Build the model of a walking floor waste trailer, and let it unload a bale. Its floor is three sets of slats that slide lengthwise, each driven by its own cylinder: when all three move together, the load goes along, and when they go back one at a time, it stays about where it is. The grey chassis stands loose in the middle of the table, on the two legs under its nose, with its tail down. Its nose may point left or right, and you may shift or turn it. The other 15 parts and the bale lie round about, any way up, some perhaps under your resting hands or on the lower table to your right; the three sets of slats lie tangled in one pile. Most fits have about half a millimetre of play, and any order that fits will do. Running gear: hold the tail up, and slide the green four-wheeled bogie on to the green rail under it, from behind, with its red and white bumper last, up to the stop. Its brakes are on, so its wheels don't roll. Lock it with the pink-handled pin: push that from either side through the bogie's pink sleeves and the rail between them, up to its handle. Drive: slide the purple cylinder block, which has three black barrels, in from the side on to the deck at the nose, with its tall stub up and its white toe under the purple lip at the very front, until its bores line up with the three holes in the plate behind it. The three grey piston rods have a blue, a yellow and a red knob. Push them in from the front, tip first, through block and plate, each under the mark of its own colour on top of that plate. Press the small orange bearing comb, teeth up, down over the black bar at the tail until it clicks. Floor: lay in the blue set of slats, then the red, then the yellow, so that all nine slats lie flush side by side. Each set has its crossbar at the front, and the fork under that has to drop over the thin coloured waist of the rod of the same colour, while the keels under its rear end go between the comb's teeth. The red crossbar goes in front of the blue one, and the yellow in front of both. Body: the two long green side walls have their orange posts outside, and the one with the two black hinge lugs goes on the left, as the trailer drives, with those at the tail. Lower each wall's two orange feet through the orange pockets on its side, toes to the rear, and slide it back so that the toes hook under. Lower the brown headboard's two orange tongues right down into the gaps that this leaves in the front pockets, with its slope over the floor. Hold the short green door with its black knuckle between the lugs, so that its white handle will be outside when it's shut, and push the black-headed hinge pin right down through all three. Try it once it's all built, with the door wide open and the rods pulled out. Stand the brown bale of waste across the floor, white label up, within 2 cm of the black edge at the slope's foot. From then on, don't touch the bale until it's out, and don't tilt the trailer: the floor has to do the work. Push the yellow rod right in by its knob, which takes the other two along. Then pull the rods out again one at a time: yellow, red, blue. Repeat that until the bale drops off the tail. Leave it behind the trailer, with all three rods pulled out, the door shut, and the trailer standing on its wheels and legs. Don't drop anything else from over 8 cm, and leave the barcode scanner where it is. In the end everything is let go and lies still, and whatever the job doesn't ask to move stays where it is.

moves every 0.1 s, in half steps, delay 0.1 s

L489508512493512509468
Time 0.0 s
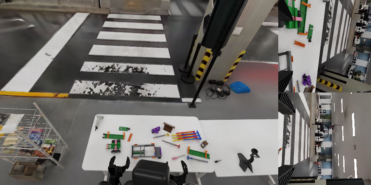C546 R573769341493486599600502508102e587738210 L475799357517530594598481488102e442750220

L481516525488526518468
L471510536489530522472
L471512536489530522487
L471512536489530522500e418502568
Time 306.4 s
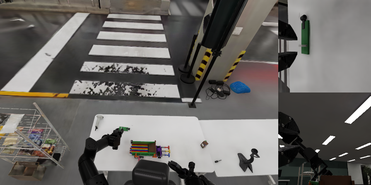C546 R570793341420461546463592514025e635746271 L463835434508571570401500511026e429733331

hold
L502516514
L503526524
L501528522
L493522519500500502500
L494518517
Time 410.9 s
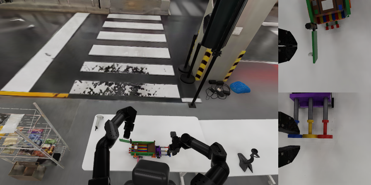C546 R585834371501600500600499499026e628724321 L482803406483598503404482520000e461709347

R487498556 Le490498499
R485498526 Le490498499
R478500505 Le490498499
R464500501 Le490498499
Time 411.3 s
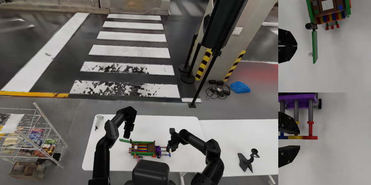C546 R584834379501600500600499498026e622725326 L482803406483598503404482520000e462709347

R458498500 Le490498499
R455498498 Le490498499
R455498498 Le490498499
R447498499 Le490498499
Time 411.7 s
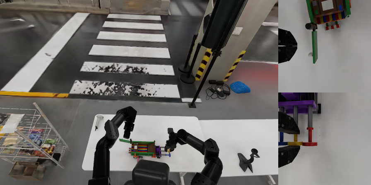C546 R581834380502600500600498498026e620726327 L482803406483598503404482520000e462709347

R443496498501498506500 Le490498499
R453496498501498506500 Le490498499
R461498497 Le490498499
R466498499 Le490498499
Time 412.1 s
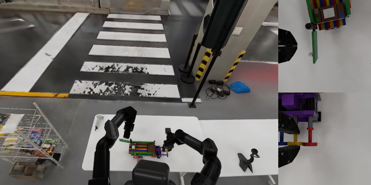C546 R575833380502600500600498498026e619726328 L482803406483598503404482520000e462709347

R463496497 Le490496499
R461496497 Le490496499
R464496499e488514502 Le490496499
R464496499e490514501 Le490498499
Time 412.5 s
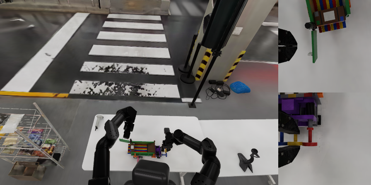C546 R573833380502600501600498498026e618727329 L482803406482598503404482520000e461709347

R471498498 Le490498499
R478498499 Le490498499
R480498499 Le490498499
R480498499 Le490498499
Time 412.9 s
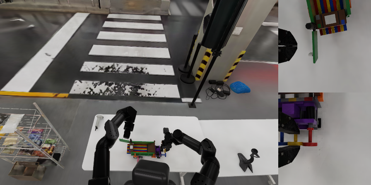C546 R571833380502600500600498498026e617728329 L482803406483598503404482520000e461709347

R480498499 Le490498499
R480498499 Le490498499
R486498498 Le490498499
R492500499 Le490498499
R494500499 Le490498499
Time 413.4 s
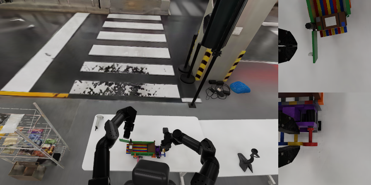C546 R569833380500600500600500498026e617729329 L482803406482598503404482520000e461709347

R496500499 Le490498499
Le490498499
Le490498499
R516504498 Le490498499
R532506498 Le490498499
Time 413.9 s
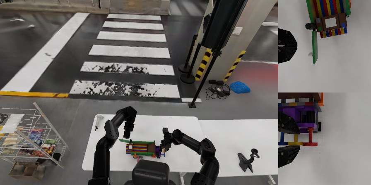C546 R569833380499600500600501499026e617729329 L482803406483598503404482520000e461709347

R548506498 Le490498499
R555502501 Le490498499
R555500503 Le490498499
R555500505 Le490498499
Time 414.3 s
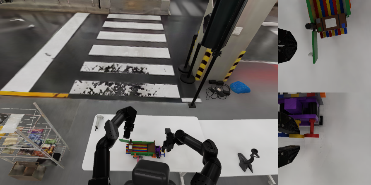C546 R574833379498600500600502499026e620728327 L482803406483598503404482520000e462709347

R559500502 Le490498499
R559500502 Le490498499
R549500503 Le490498499
R537500503 Le490498499
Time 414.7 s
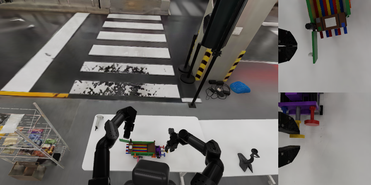C546 R582833379498600500600502499026e622726326 L482803406483598503404482520000e462709347

R527500502 Le490498499
R522500501 Le490498499
R514488502 Le490498499
R508476503 Le490498499
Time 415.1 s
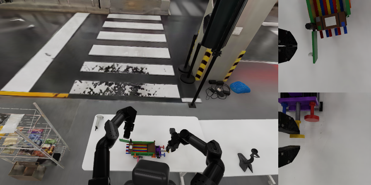C546 R584833379498600500600502499026e623725325 L482803406483598503404482520000e461709347

R503470508 Le490498499
R501472510 Le490498499
R481484525 Le490498499
R461494540 Le490498499
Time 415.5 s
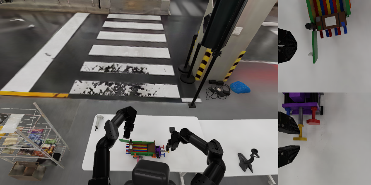C546 R582828380499600500600501499026e623724326 L482803406483598503404482520000e461709347

R470498530e466516521 Le490498499
R476500532e464516519 Le490496499
R465504537 Le490496499
R468500529 Le490496499
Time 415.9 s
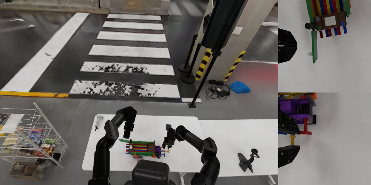C546 R573828386499600500600501499026e617726330 L482803406482598503404482520000e461709347

R498502514 Le490498499
R515508504 Le490498499
R510520503 Le490498499
R510530501 Le490498499
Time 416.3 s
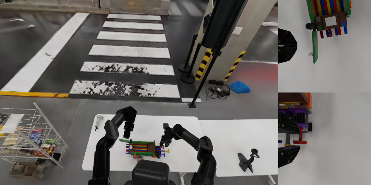C546 R570828388498600500600502499026e612727333 L482803406483598503404482520000e461709347

R514530500 Le490498499
R516526500 Le490498499
R522514501 Le490498499
R526508498 Le490498499
